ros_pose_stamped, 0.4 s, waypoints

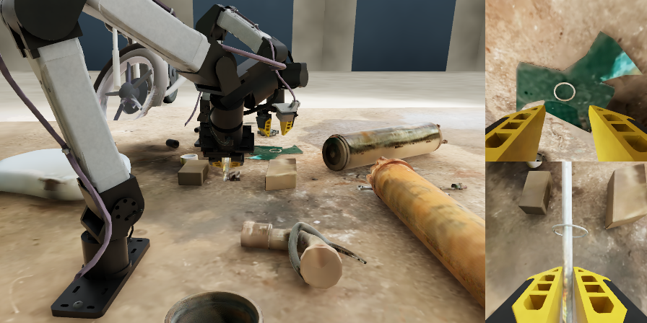R 144 -169 102, -10 64 -77, 99 12 -3, 10. L 238 291 67, 4 -7 -100, -88 -48 0, 51. Camera 251 -934 330, -9 95 -28, 100 10 0
right_pose: {position: {x: 0.1444, y: -0.1688, z: 0.1016}, orientation: {x: -0.626, y: -0.701, z: -0.217, w: 0.265}}
right_gripper: {position: 0.0102}
left_pose: {position: {x: 0.2377, y: 0.2906, z: 0.0669}, orientation: {x: 0.860, y: -0.508, z: 0.034, w: 0.018}}
left_gripper: {position: 0.0505}

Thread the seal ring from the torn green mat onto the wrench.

right_pose: {position: {x: 0.1443, y: -0.1688, z: 0.1017}, orientation: {x: -0.626, y: -0.701, z: -0.217, w: 0.265}}
right_gripper: {position: 0.0000}
left_pose: {position: {x: 0.2453, y: 0.2956, z: 0.0690}, orientation: {x: 0.869, y: -0.493, z: 0.030, w: 0.008}}
left_gripper: {position: 0.0510}
